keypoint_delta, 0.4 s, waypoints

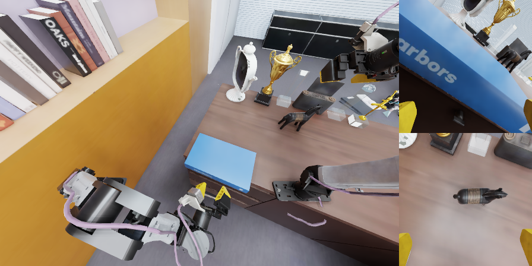R 449 238 375, 2 87 49, 100 -1 -2, 94. L 55 526 110, 40 1 91, 68 -67 -30, 94. Camera 545, 1 82 57, 100 -1 0

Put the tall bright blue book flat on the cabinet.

R500500500 L500496508527577489464420513
